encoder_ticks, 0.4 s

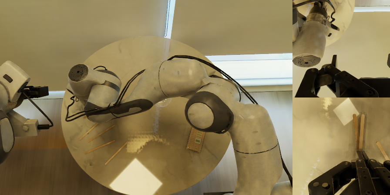R joints 16 57 45 -88 -46 125 -24, 437 233 24, 0 0 -100, -99 -15 0, 4. L joints 2 -64 8 -159 3 127 4, 354 365 411, 52 0 -85, -1 100 0, 87. Camera -10 29 1117, 42 -2 -91, -4 -100 0
2230,2693,2555,1051,1521,3473,1770,4,2066,1321,2140,234,2087,3494,2098,87

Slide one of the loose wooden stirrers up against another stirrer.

2229,2702,2553,1051,1514,3479,1773,0,2066,1321,2140,234,2087,3494,2098,88
